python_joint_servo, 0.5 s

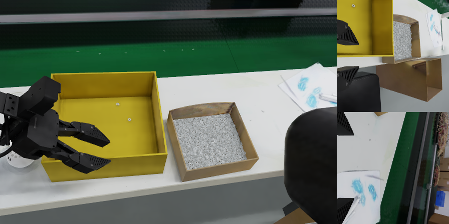R joints 27 -21 -49 -134 -10 51 61, 379 -437 132, 76 33 -57, 40 -92 0, 108. L joints -51 88 -67 -116 43 4 -58, 328 205 136, -3 -74 -67, -100 5 -1, 41. Camera 34 185 712, 54 -20 -82, -18 -98 12
right.servo_j([0.469, -0.359, -0.848, -2.345, -0.177, 0.893, 1.063])
right.gripper.move(0.108)
left.servo_j([-0.886, 1.541, -1.172, -2.032, 0.751, 0.071, -1.016])
left.gripper.move(0.041)

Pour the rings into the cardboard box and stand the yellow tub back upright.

left.servo_j([-0.846, 1.480, -1.213, -1.989, 0.699, 0.041, -0.962])
left.gripper.move(0.028)
